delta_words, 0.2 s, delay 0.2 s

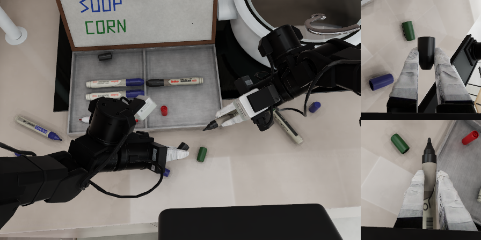R 90 602 226, -74 64 -22, -47 -25 85, 16. L -4 598 155, 79 58 19, 60 -68 -42, 18. Camera 684, 0 94 35, 100 0 0

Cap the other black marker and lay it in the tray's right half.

R left 5 up 3 near 5 ccw 2 close 16 L right 15 down 2 away 10 cw 2 tipright 2 close 18
